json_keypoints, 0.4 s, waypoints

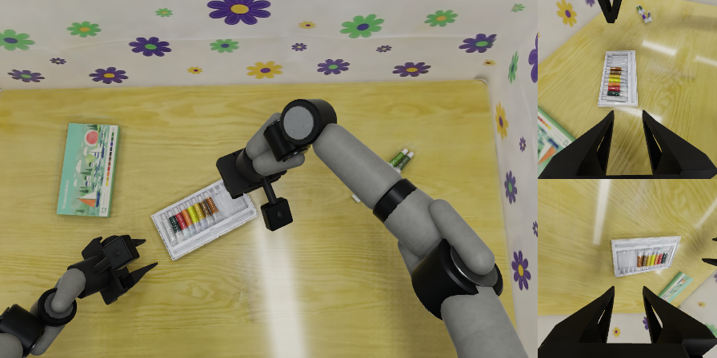R 449 131 112, -6 29 -95, -44 85 29, 44. L 323 298 81, 37 -66 -65, -88 -48 -2, 43. Camera 231 77 1081, 22 0 -97, -1 -100 0
{"right": {"points": [456.1, 95.2, 226.4, 462.7, 103.4, 102.7, 434.9, 157.7, 121.2]}, "left": {"points": [278.0, 377.7, 158.9, 295.2, 283.1, 80.4, 350.8, 313.5, 81.5]}}

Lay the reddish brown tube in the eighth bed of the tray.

{"right": {"points": [459.1, 88.8, 231.2, 467.4, 95.9, 107.4, 438.7, 151.3, 125.7]}, "left": {"points": [275.8, 379.3, 165.7, 289.5, 283.8, 87.4, 346.7, 313.7, 87.5]}}
